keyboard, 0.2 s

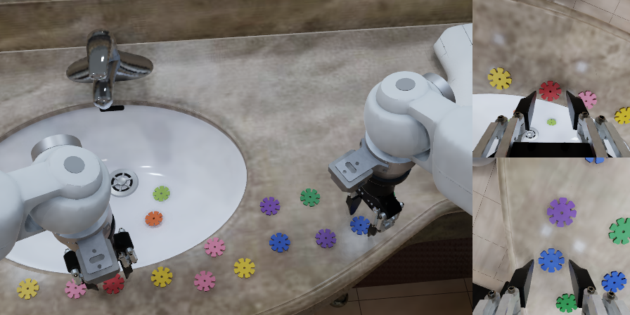R 197 948 465, -1 100 1, -54 -1 84, 45. L -187 949 368, 0 100 0, -91 0 -40, 45. Camera 963, 0 85 52, 100 0 0

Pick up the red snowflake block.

R> d1 f2 x1 L> f3 x1
